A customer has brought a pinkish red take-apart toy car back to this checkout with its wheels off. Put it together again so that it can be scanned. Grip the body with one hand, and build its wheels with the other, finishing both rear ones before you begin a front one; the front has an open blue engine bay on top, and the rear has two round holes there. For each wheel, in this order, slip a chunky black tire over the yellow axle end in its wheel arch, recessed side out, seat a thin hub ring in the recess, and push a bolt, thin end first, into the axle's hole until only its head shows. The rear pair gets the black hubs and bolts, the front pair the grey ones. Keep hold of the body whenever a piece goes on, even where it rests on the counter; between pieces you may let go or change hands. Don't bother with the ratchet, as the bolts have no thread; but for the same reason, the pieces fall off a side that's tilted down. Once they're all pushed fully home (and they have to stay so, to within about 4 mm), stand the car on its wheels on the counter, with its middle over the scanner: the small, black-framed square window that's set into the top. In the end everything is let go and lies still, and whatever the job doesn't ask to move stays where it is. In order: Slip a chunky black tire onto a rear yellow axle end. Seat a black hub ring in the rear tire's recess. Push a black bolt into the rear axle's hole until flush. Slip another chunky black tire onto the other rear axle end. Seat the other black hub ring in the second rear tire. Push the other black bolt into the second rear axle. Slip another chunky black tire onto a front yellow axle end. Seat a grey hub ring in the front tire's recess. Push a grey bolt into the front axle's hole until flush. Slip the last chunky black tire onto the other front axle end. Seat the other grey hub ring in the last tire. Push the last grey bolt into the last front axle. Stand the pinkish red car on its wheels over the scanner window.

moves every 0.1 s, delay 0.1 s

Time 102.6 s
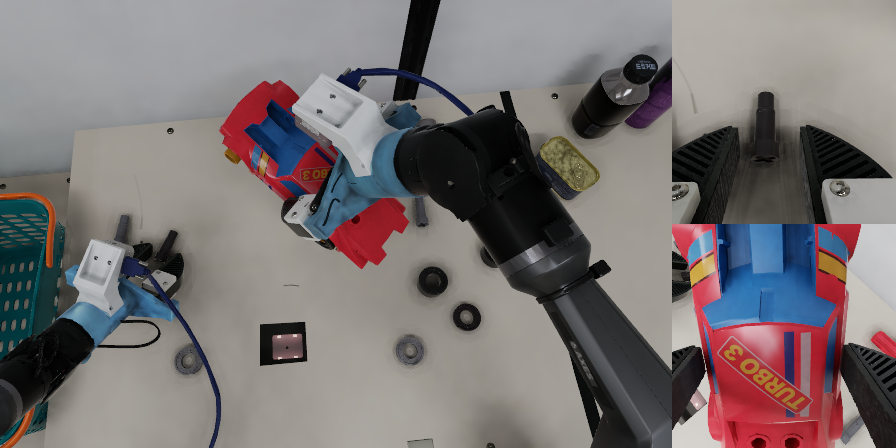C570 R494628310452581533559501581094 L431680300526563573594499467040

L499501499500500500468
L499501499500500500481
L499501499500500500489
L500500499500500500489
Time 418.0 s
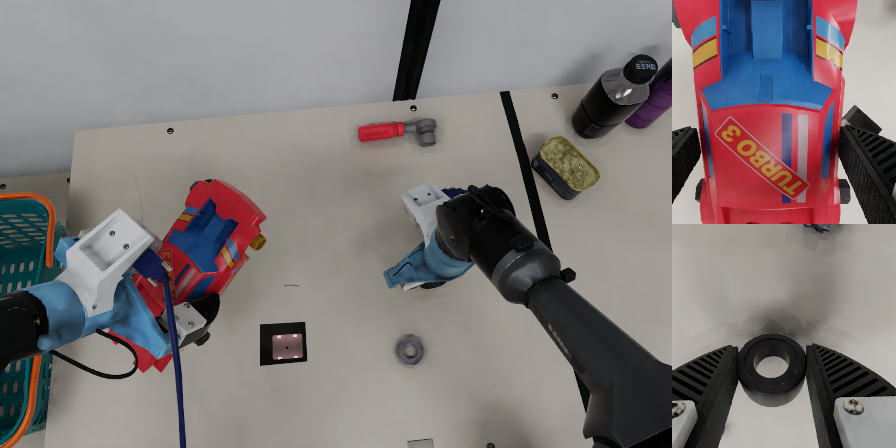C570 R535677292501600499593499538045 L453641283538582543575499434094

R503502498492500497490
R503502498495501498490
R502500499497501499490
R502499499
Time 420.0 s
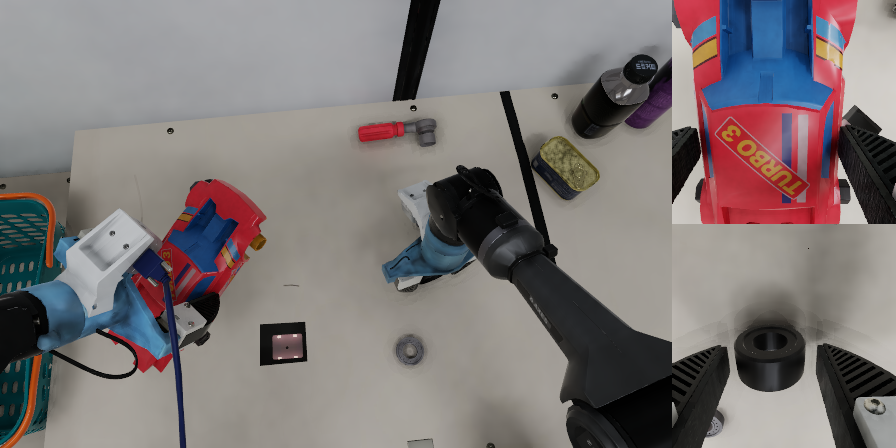C570 R535678291504600491593500537060 L453641283538582543575499434094

hold
R500500500505500502500
R500499500511500504500
R500500501520500508500
R498500504527500511500
R498500505532500512500
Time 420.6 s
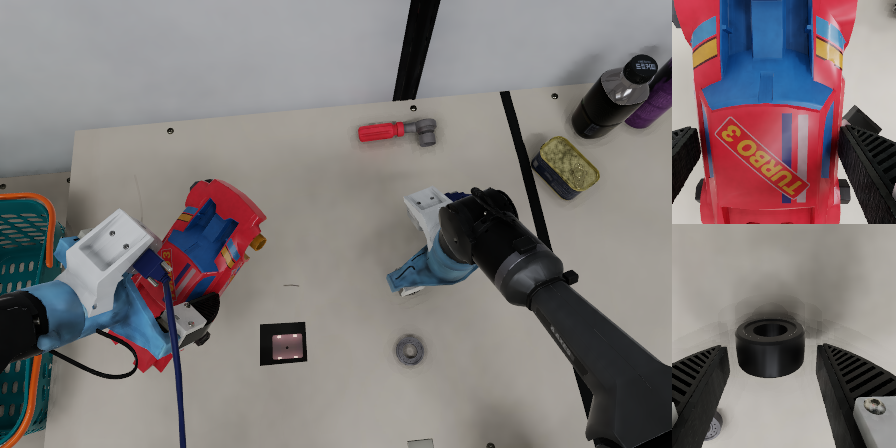C570 R536677290497600508593500537060 L453641283538582543575499434094

R498499506533500513500
R497499507534500513500
R497499507534499513500
R497499507535499513500
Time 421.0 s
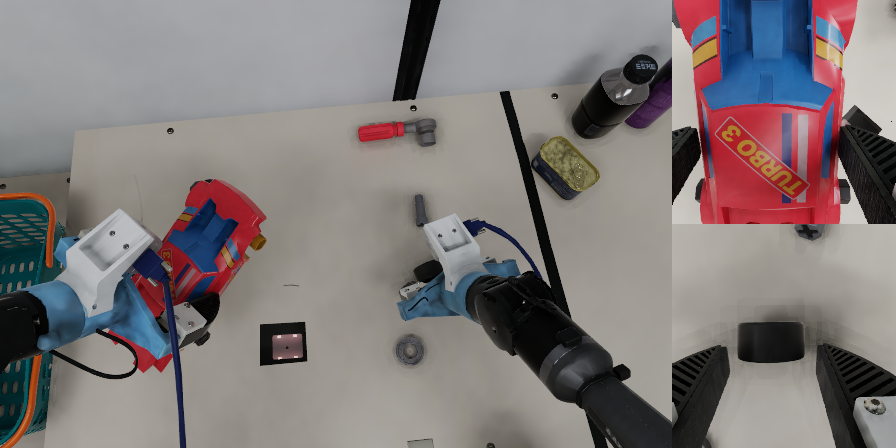C570 R536678290484590541593500536060 L453641283538582543575499434094

R497498507535499513500
R497497507536500513500
R497495507536500513500
R498495506531500511500
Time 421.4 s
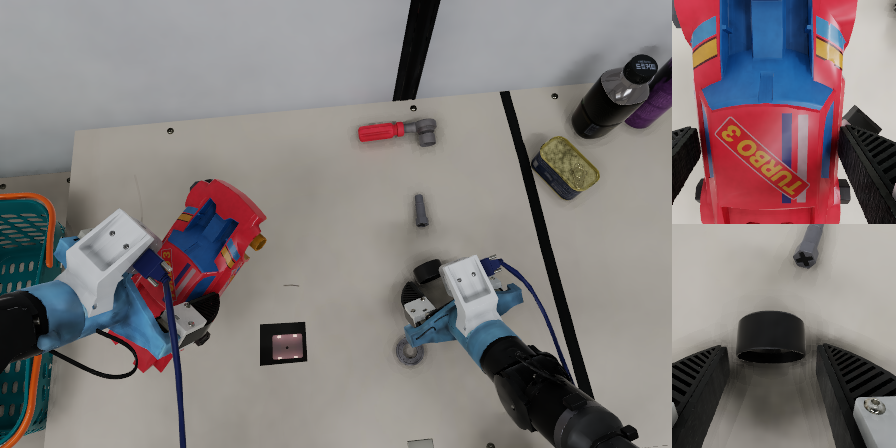C570 R535679291472566570593501536060 L453641283538582543575499434094

R498494503525499509500
R498492502516499506500
R498493501509499503500
R497496499504499501500
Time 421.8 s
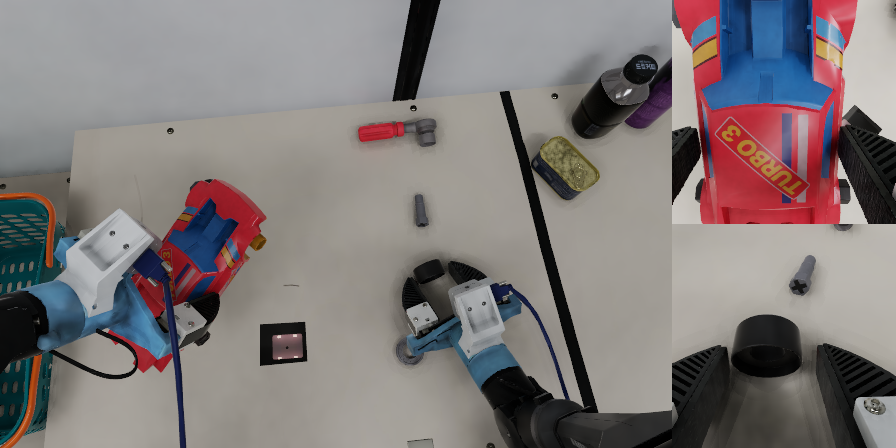C570 R535678293468548582593500536060 L453641283538582543575499434094

R498499497
R499501496
R499501496
R500501497
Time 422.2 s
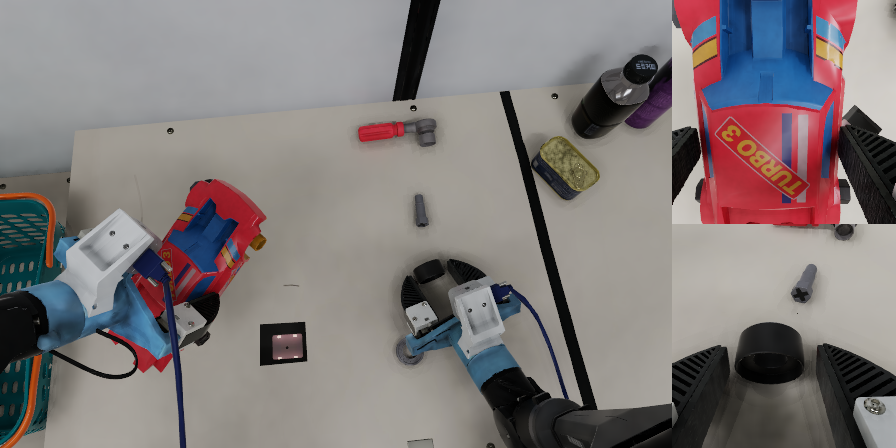C570 R535678292467547582593500537060 L453641283538582543575499434094

hold
hold
hold
hold
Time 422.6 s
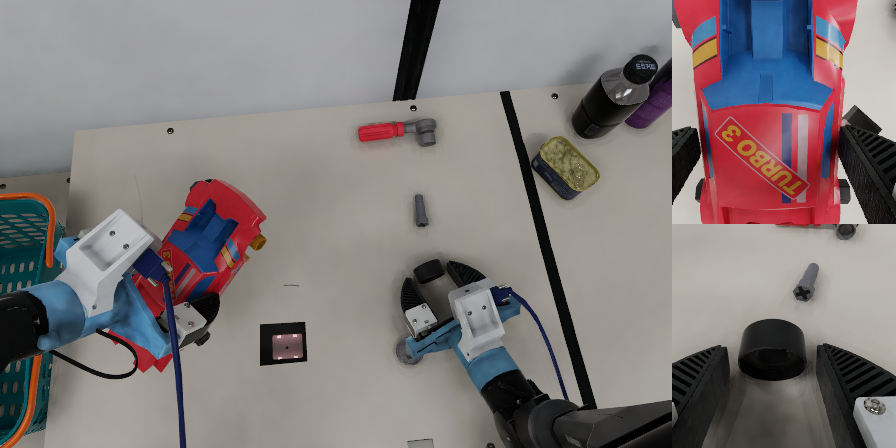C570 R535678292467547582593500537060 L453641283538582543575499434094

R501500499
R502500498
R502500498
hold
R500499500500499500471
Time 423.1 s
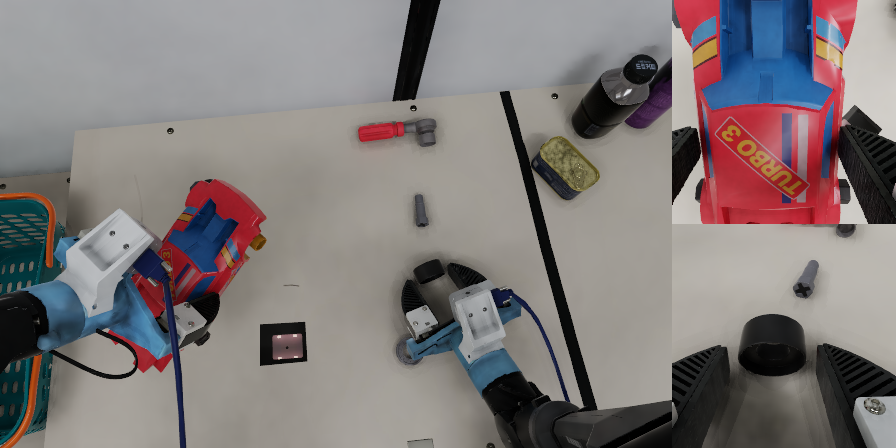C570 R535678291467547582593500537060 L453641283538582543575499434094

R500499500500499500471
R500499500500500500482
R499499500500499500486
R499499500500499500486
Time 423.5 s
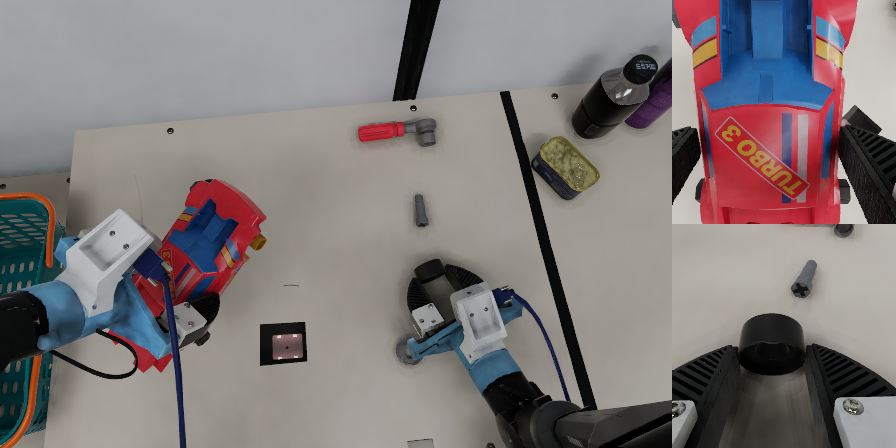C570 R535678291467547582593500537045 L453641283538582543575499434094

R499499500500499500486
R500490500
R500481500
R485469500503495502490
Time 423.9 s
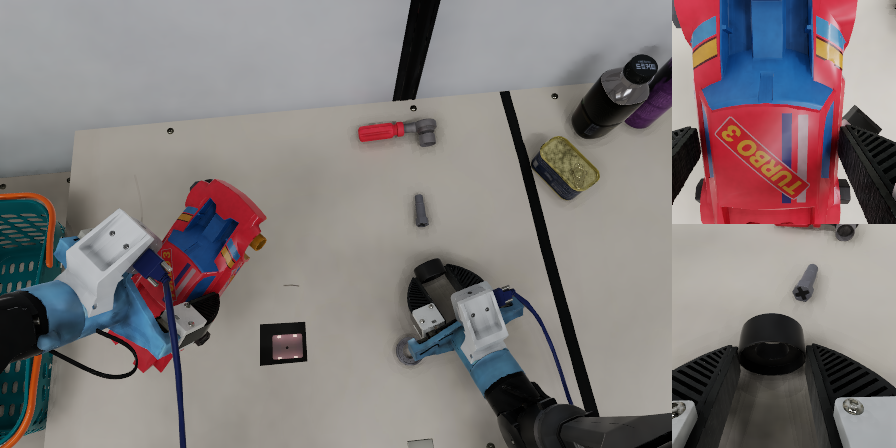C570 R535675291466547582593500538045 L453641283538582543575499434094

R468462501505490503490
R454456500508486505490
R448454498509484506490
R443454493510483507490
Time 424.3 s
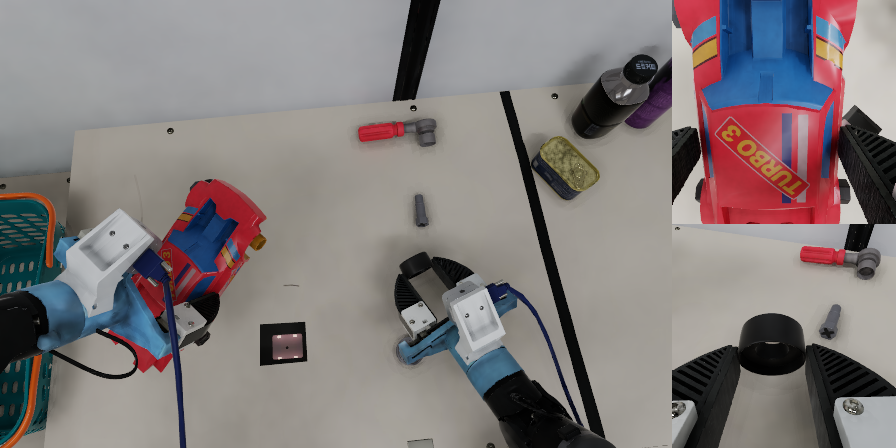C570 R524663290455539580587501549045 L453641283538582543575499434094

R439454490511481508490
R439456489511481508490
R440458489511483508490
R443460489510484508490
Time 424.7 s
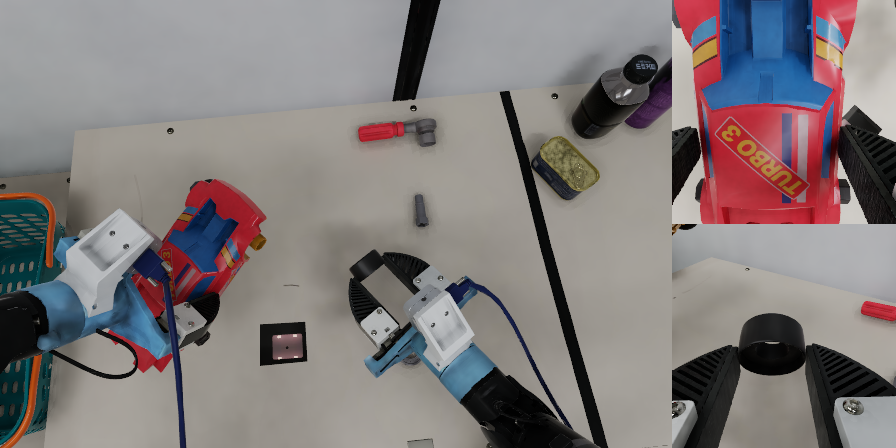C570 R505651286436528572575501566045 L453641283538582543575499434094

R445461491509486508490
R452471500507491506490
R456478508505494504490
R472487509503497502490
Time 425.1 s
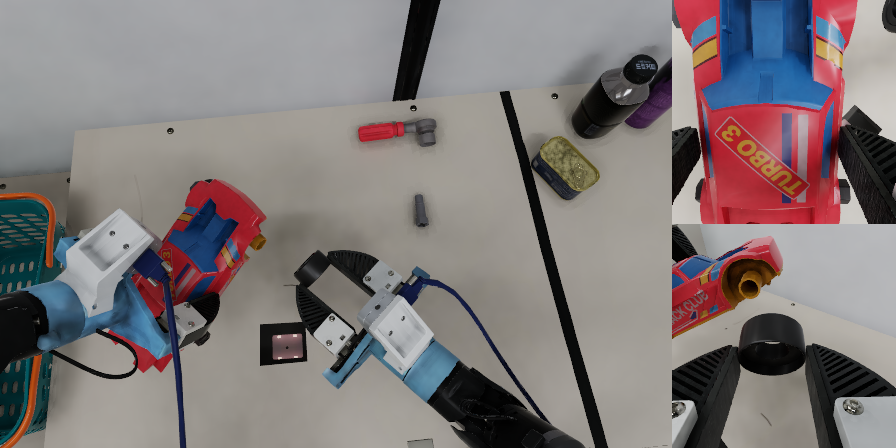C570 R489642284425519564565500576045 L453641283538582543575499434094

R486492507
R495496504
R496498503
R496498503
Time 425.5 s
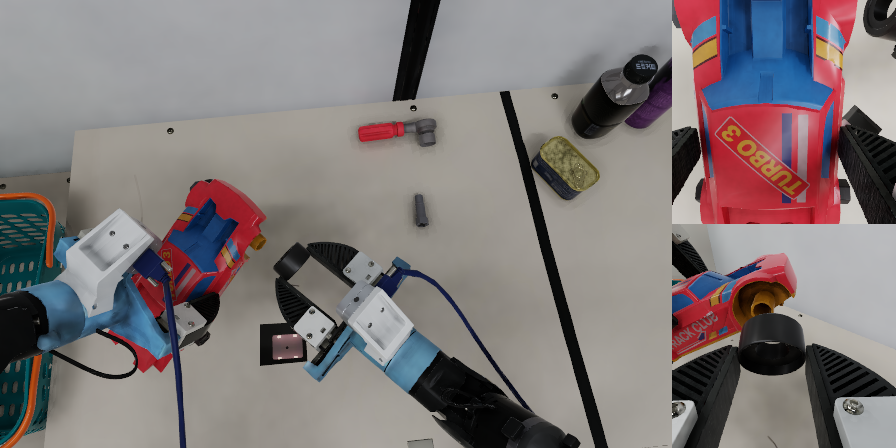C570 R486641285425517564565500576045 L453641283538582543575499434094

R496498503
R498498503
R499499502
hold
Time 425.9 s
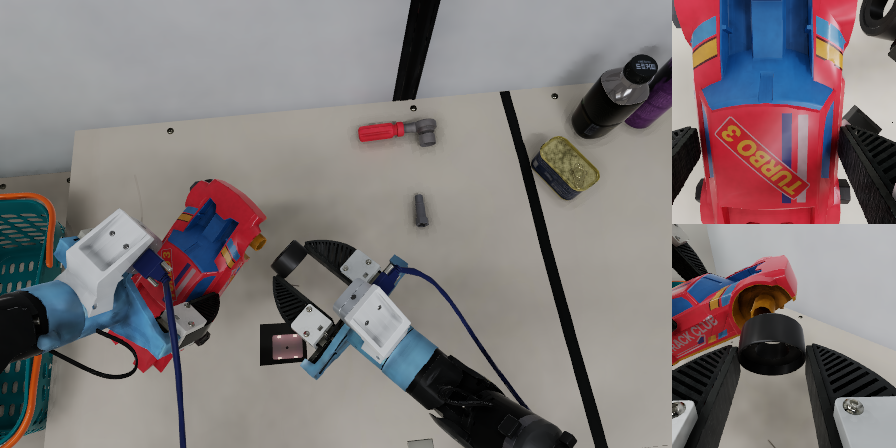C570 R486640286425517564565500576045 L453641283538582543575499434094

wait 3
R498500500
R497500500
R495500499499501500490
R495500499
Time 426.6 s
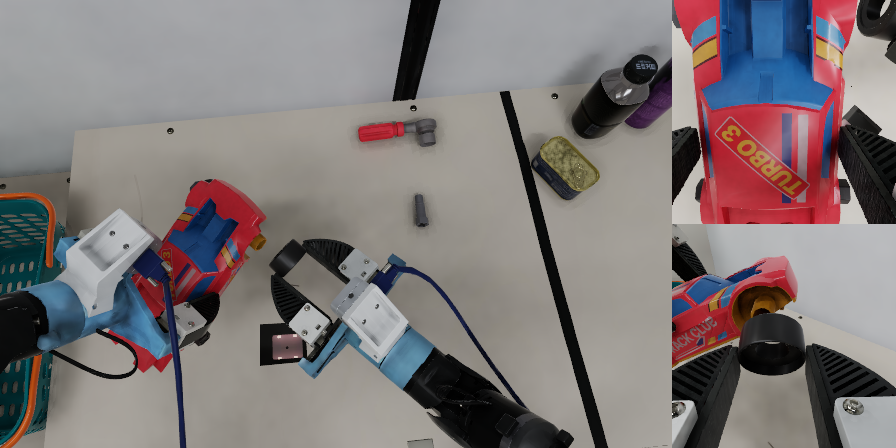C570 R485640286425517564565500576045 L453641283538582543575499434094

R494500500
R495501500
R494501500
R495500499500501499490
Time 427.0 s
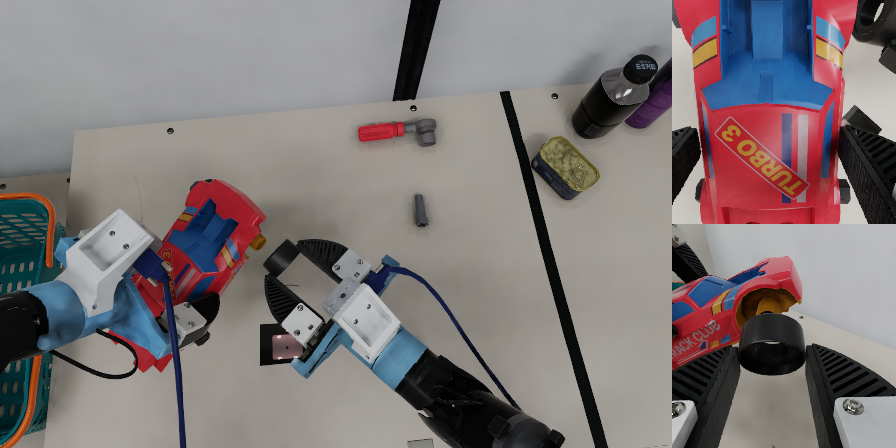C570 R483640286426518564565500576045 L453641283538582543575499434094

R495499500
R496499502
R497500503
R497500503
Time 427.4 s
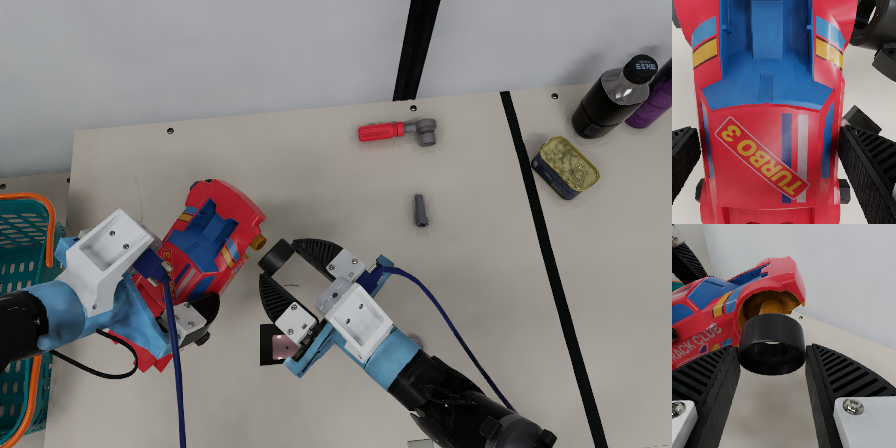C570 R482640287426518565566500575045 L453641283538582543575499434094

R498500502
hold
hold
hold
